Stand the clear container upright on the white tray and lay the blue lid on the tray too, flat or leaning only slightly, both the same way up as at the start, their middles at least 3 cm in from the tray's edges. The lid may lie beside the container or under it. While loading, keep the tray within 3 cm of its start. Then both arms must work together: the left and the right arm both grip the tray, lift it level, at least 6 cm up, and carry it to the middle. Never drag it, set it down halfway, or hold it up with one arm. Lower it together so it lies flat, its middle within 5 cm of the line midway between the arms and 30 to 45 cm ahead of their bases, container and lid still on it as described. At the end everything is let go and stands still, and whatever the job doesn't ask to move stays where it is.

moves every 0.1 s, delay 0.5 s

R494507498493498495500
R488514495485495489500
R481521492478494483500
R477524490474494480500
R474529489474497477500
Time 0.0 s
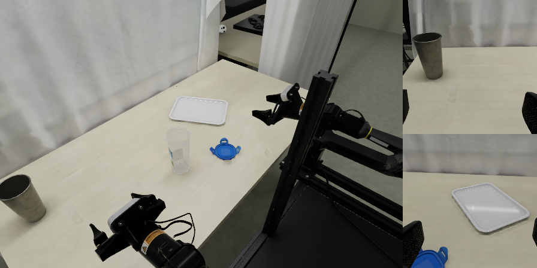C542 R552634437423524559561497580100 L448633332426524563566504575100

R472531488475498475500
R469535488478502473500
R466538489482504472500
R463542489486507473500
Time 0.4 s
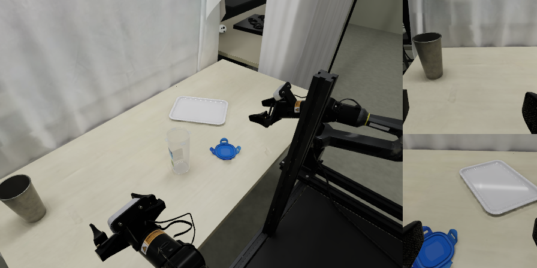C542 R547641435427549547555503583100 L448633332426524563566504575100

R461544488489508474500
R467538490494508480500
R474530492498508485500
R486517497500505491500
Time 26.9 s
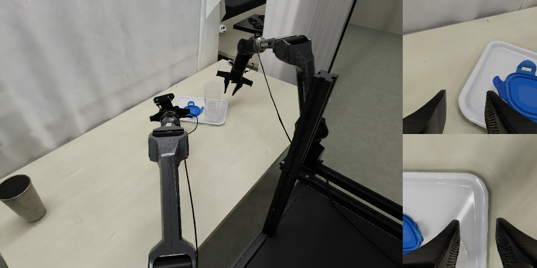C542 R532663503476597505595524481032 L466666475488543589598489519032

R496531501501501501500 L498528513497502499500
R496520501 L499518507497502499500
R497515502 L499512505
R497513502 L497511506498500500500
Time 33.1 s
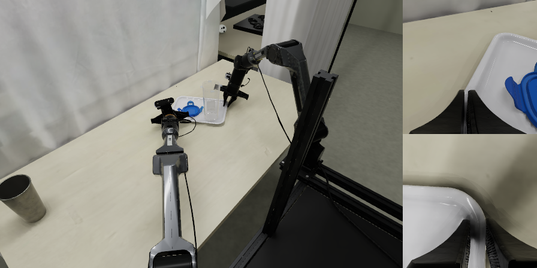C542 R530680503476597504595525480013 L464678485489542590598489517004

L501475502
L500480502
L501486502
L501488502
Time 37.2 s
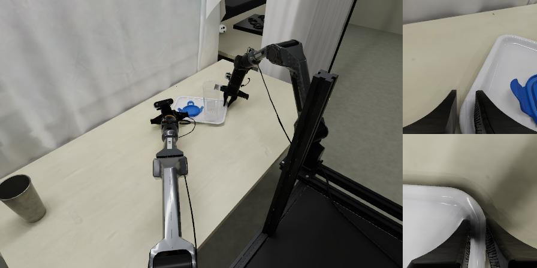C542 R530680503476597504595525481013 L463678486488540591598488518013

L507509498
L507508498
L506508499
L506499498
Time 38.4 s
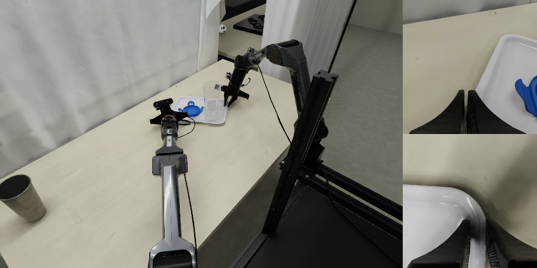C542 R531680503476597504595525482013 L462678485487541590598489519000

L504491502
L503492502
L503493502
L503494502
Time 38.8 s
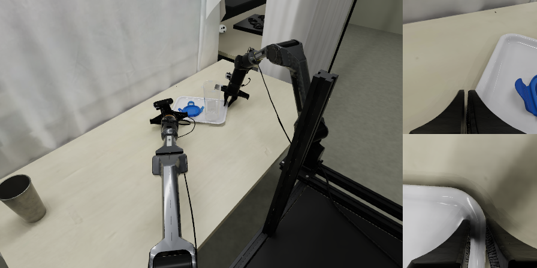C542 R531680503476597504595525482013 L463678485487542590598489519000

L503494502
L502494502
L502494502
L502495502
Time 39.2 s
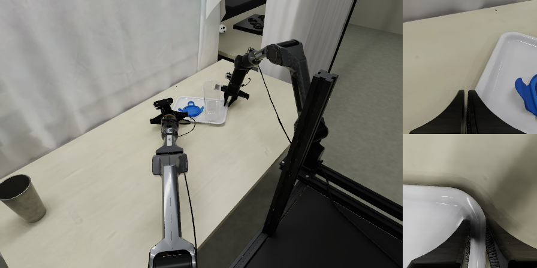C542 R531680503476597504595524482013 L463678485487543589598489519000

L502495502
L502495502
L501495502
L500496501
L487497499
L474498498501497500500
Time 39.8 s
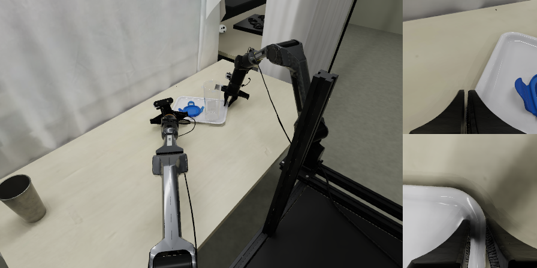C542 R531680503476597504595524481013 L463678485487544589598489519000

L472498498501496500500
L475498498501497501500
L482498499
L492498500
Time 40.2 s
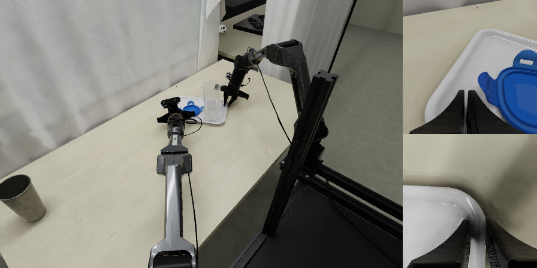C542 R531680503476597504595524480013 L472678486492543590598489514000

L501498501
L505498501
L505498501
L505498501
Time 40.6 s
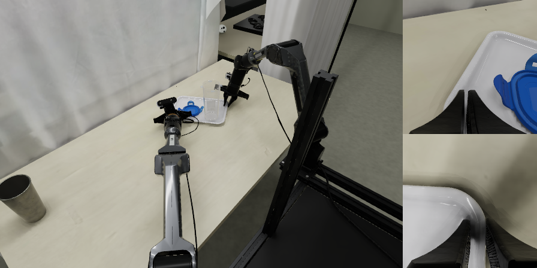C542 R530680503476597504595524480013 L465678485489543590598488518000

R500503500 L504488498500500500514
R500507500 L503478496500500500508
R500506500501499500514 L507468491499498495511
R500504500500500499512 L511458489500497491507
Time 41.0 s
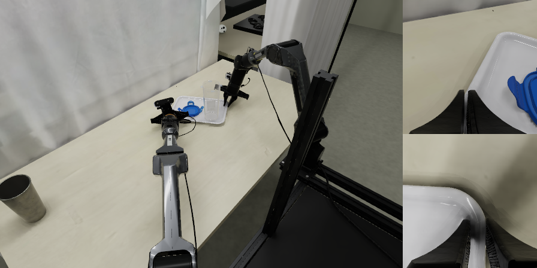C542 R530680503476597504595524480013 L464678485488543590598489518000

R501501500500500499510 L516458490500495485509
R501497501 L519462491500493482505
R502491501500501500505 L520473490498492480506
R502486500500501500505 L520483487496491478500
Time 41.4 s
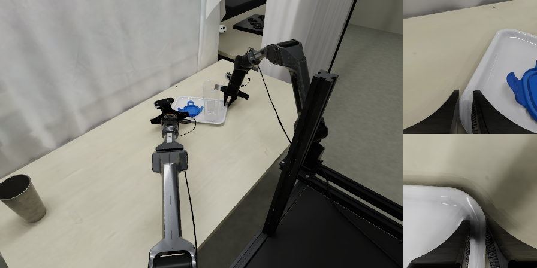C542 R530681503476597505595525480014 L464678483488546588597488519009

R502475501501499500500 L520487487496491478505
R501465503502497501500 L520487488496490478500
R494463512506486503500 L520486489496489478500
R488464520509476505500 L521486489496489478500
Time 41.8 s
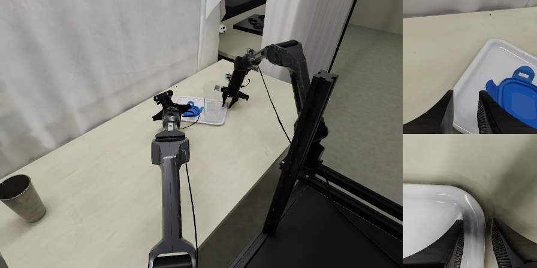C542 R530681503476597504595525481027 L469667479490551585592472528021

R483472525512468506500 L521487489496489478500
R479480525512465508500 L522488489496489479500
R477489522512464508500 L522489490496489479505
R477492519512464508500 L523490490495488479505
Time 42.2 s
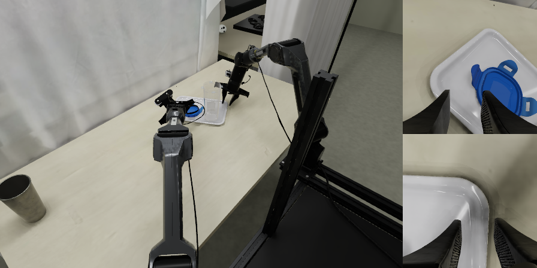C542 R530674503474597504595526486029 L474667474493559581579454540025

R475492516514465508500 L523490490495488479500
R474492514515465508500 L523491490495488480500
R472492512516465508500 L523491491495487480500
R471493510516465509500 L524492491495487480500
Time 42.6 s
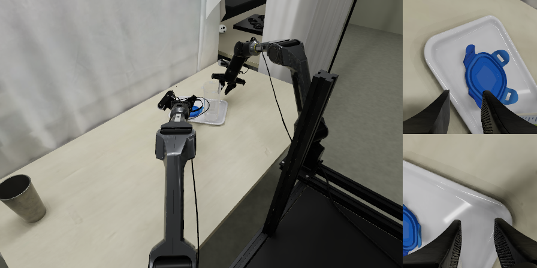C542 R523667512464593506591533526029 L481666470497565576561441553027

R470494507516465509500 L522492492495488482500
R469495505517465509500 L520490493496489483500
R471495503516469509500 L513488497498493489500
R472495501515472508500 L507486500501496495500
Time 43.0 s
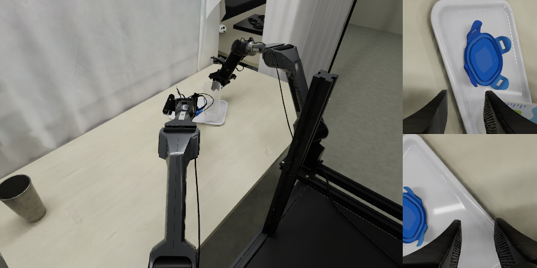C542 R515666517454589504569533564029 L488667467501571571538434565029

R481495500510482506500 L504485502
R490495499505491504500 L503485503
R495495499502496502500 L502486503
R497495499 L501487502
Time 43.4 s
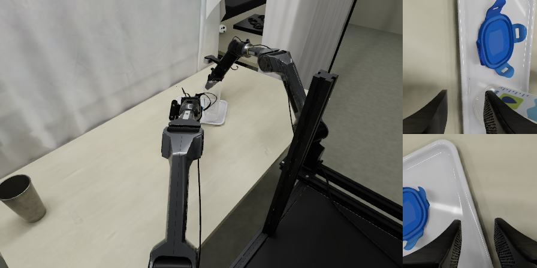C542 R506666520445584500537524590029 L494669463505575565517435574029

R498495499 L501488502
R498496499 L500492502
R498496499 L500496501
R498496500
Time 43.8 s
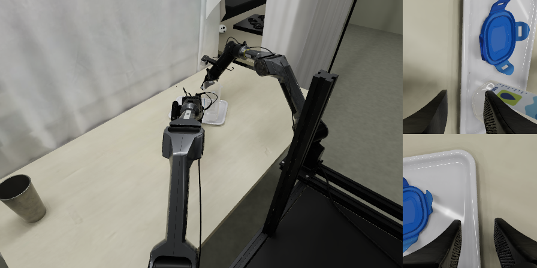C542 R502666520442581499522517596029 L495668463506575565514434574029

R499497500
hold
hold
hold
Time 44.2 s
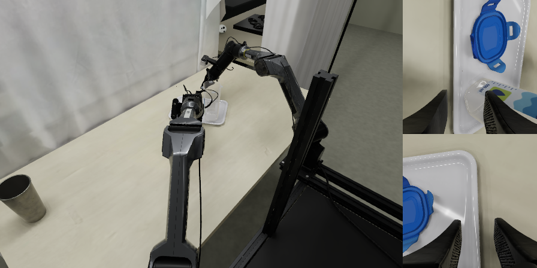C542 R502666520441581498521517596029 L495665464505574567515433573029

R499510498 L500509506
R499521496 L499518511
R499531494 L499530515
R498534496 L498541513497501500500
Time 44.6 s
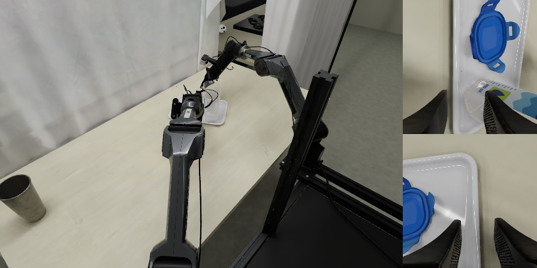C542 R502665520441581498520517596029 L495665464505574567515433573029

R498525498 L498536507496501500500
R497522500 L498531505496501500500
R497521501 L498526505
R496521501 L499524505
R496521501 L499526503
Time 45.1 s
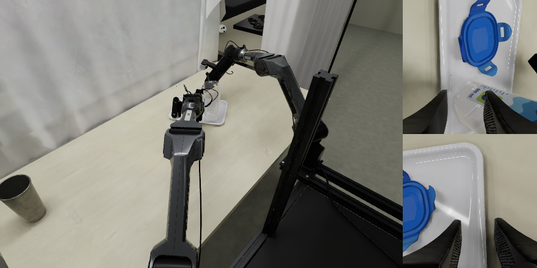C542 R502672518441581496519518596029 L495668469506572569515431571029

R497516501 L498522501
R499510502 L498520499497500499494
R500505502 L498518497498500499494
R500503503500501500492 L498515497498500499493
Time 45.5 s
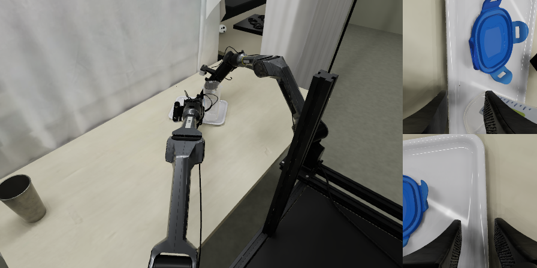C542 R500678517441580497519518597029 L495674472506572569516431571029

R500503503501501500492 L498514498
R500503503 L498510499
R501503502 L498510499
R501502501 L498510499
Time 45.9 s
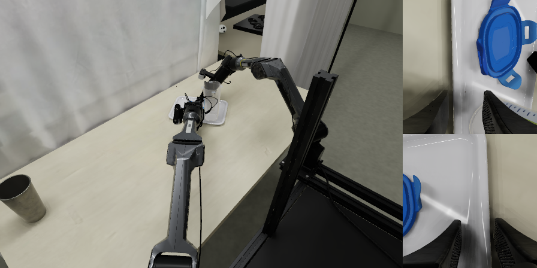C542 R500681517441581496519518596029 L495678473506573568516432572024

R501502500 L498510499
R501502500499501500490 L498508499499499500485
R501502499499500500490 L497507499499499500485
R501501500499500500495 L497505499499499500495
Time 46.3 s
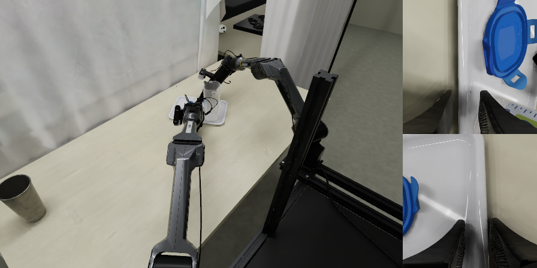C542 R499681517441581497519518597022 L496679472506573568516432572021

L498504499
L498504499
L498504499
R500501499500500500486 L498503499500500500492
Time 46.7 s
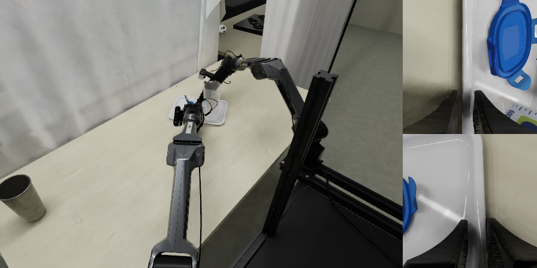C542 R499681517441580498520518596015 L496680472507574567516433572007

R500501500500500500486 L498503499500500500492
R500501500500500499487 L498503499500500500493
L498503499
L498503499
R500494500 L499496499
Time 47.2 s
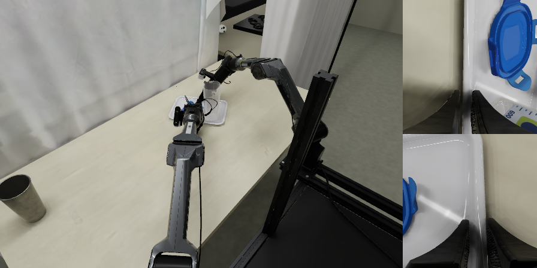C542 R499681518440580498520518596014 L496680472507574567515433572007

R500487499 L499489499
R500488499 L499490499
R500489499 L499491499
R500489500 L499491499
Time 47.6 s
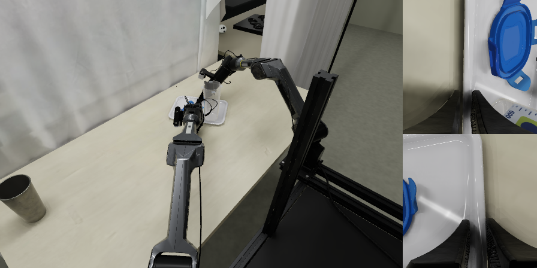C542 R499681518440580498521518596014 L496680472507573568515432572007

R500489500 L499491499
R500489500 L499491499
R499490500 L499492499
R499491501 L499493500
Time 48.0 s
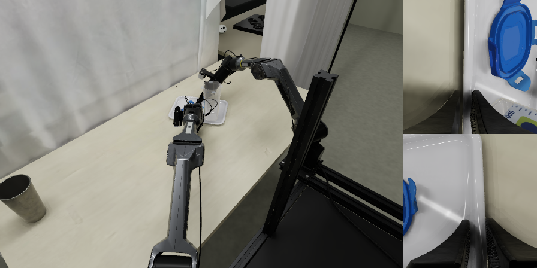C542 R499681518441580498521518596014 L496680472507573568515432572007

R499493501 L499495500
R499496501 L499497500
R499498501
hold
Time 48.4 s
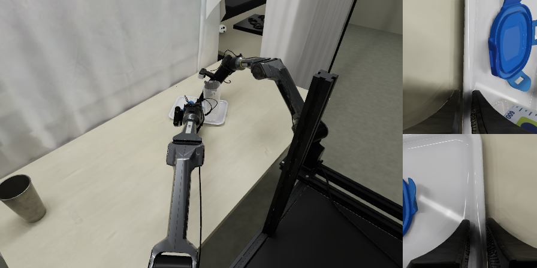C542 R500681517442581497522519596014 L496680472507574567515433572007

hold
R499490500 L499491500
R499481500 L500482500
R499470497 L499472497
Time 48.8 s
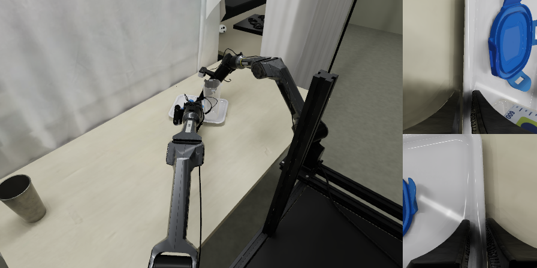C542 R500679517442581497522519596014 L496678472507574567515433572007

R499465494 L499465494
R497464489501498500490 L498465489
R496466486 L498467485
R495472478 L497473477499498500493
R494476472501498500490 L496477471
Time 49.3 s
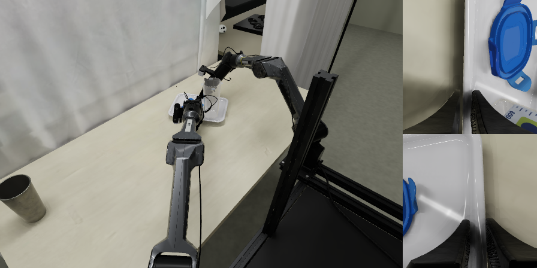C542 R500675517441581497522519596014 L495674472507574567516433572007

R492486466 L495487465500498499493
R490494462502497500490 L493496462500498500493
R491500469502497500490 L493502470
R490502469502497500490 L492504469501498500493
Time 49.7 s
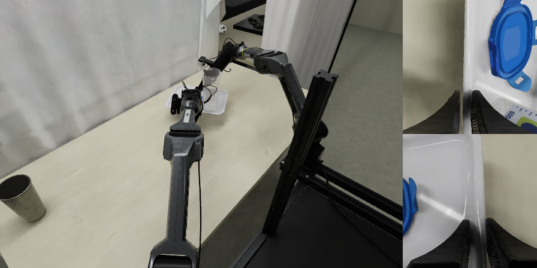C542 R498662513441580497521519596014 L494661467506574567515433573007

R489503466 L491505466501498500493
R491503469 L492505469
R490503468501498500490 L492504468501498500493
R490503465 L491504465
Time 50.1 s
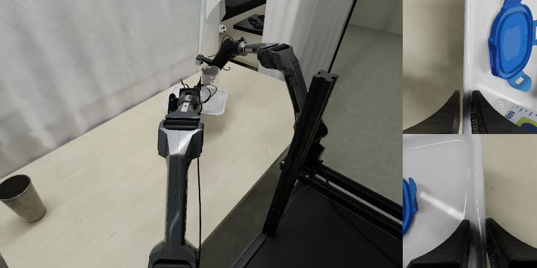C542 R495657501441581495518519596014 L492656455505575566514434574007

R491503469501498500490 L492504469500498500493
R491503468 L492504467
R491504465501498500490 L492504464500497500493
R492504468 L492505468
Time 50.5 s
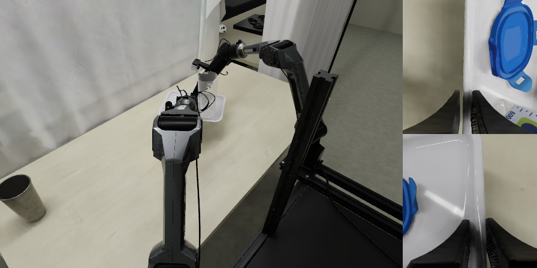C542 R492657489441581494516519597014 L490656444503574567512433574007

R491504467501498500490 L492505467
R491504465 L491505464501497500493
R492504468501498500490 L492505468
R492504467 L492505466
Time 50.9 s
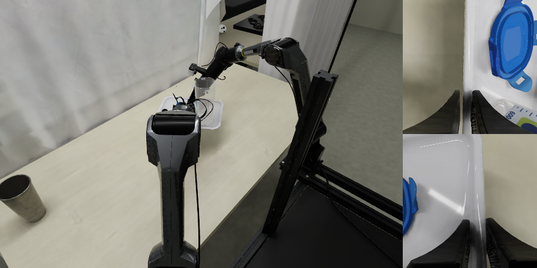C542 R488657477441581493514519597014 L487656432502574567511433574007

R491504464501498500490 L492504464500497500493
R492504468 L492504468
R492505467501498499490 L492505466500497500493
R492506464 L491506464500497500493
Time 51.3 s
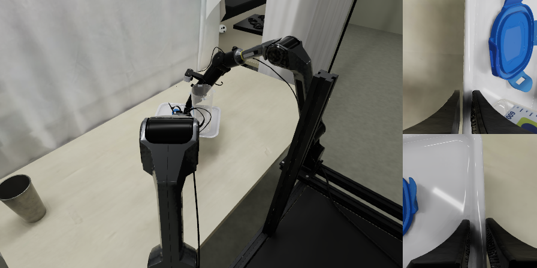C542 R485657467441581492512519597014 L485656421500574567509433574007

R493506468 L492505468
R494513469500499499490 L493512469500497500493
R493519468 L493518468
R496529474500499498490 L494527474
